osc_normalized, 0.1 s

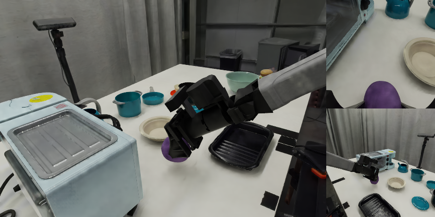R 528 101 67, 80 9 -59, 13 -99 3, 51. Camera 291 506 443, 50 -74 -45, -84 -54 -5

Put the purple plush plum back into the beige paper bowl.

[-0.002, -0.008, 0.005, 0.003, 0.002, -0.004, 0.10]
